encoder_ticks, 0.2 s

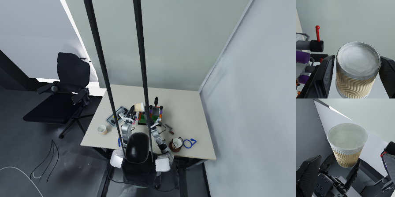R joints -33 -21 25 -16 94 -8 12, 323 0 284, 61 52 59, 70 -1 -71, 82. L joints -46 0 1 -38 -93 -7 66, 351 89 316, 97 -20 11, -9 14 99, 55. Camera -124 -46 1026, 63 4 -77, 9 -100 2
1677,1813,2334,1865,3113,1960,2185,82,1520,2053,2061,1618,995,1972,2797,55

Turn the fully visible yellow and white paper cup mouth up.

1677,1815,2336,1860,3113,1960,2186,82,1520,2053,2061,1618,995,1972,2797,53
